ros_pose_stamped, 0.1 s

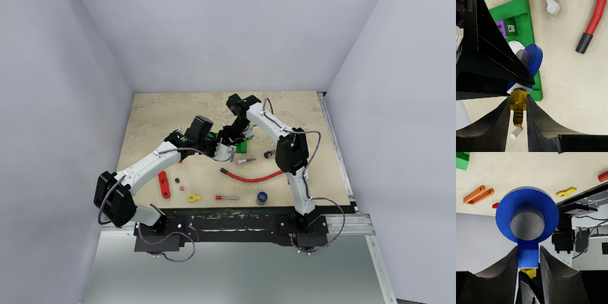R 312 45 154, -27 49 -83, -87 -49 -1, 22. L 295 62 182, 33 -55 -77, -80 26 -53, 18. Camera -163 8 966, 48 0 -88, -1 -100 -1
right_pose: {position: {x: 0.3123, y: 0.0450, z: 0.1538}, orientation: {x: -0.827, y: 0.480, z: 0.251, w: 0.149}}
right_gripper: {position: 0.0220}
left_pose: {position: {x: 0.2955, y: 0.0619, z: 0.1818}, orientation: {x: 0.503, y: -0.794, z: 0.342, w: 0.008}}
left_gripper: {position: 0.0184}

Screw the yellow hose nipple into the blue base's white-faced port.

right_pose: {position: {x: 0.3114, y: 0.0459, z: 0.1578}, orientation: {x: -0.826, y: 0.480, z: 0.253, w: 0.150}}
right_gripper: {position: 0.0086}
left_pose: {position: {x: 0.2954, y: 0.0620, z: 0.1808}, orientation: {x: 0.381, y: -0.858, z: 0.341, w: -0.043}}
left_gripper: {position: 0.0047}
